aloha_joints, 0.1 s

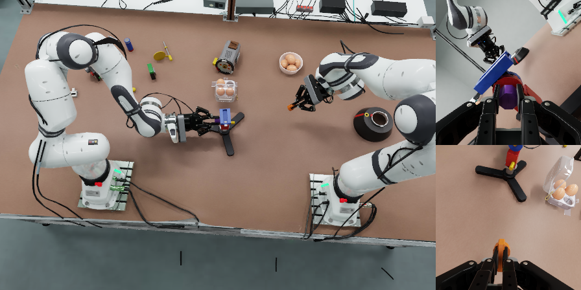R joints 18 -6 -2 -155 58 137 -147, 357 -313 130, -9 59 -80, 91 37 17, 10. L joints 12 43 -46 -148 -126 111 -117, 254 36 137, 11 -99 4, -68 -10 -73, 26. Camera -302 10 1276, 36 1 -93, 6 -100 1
[0.204, 0.748, -0.798, -2.591, -2.195, 1.939, -2.045, 0.30, 0.310, -0.107, -0.035, -2.698, 1.006, 2.397, -2.566, 0.11]

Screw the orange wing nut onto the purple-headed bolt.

[0.201, 0.745, -0.786, -2.603, -2.214, 1.966, -2.043, 0.00, 0.347, -0.088, -0.021, -2.705, 1.192, 2.360, -2.553, 0.00]
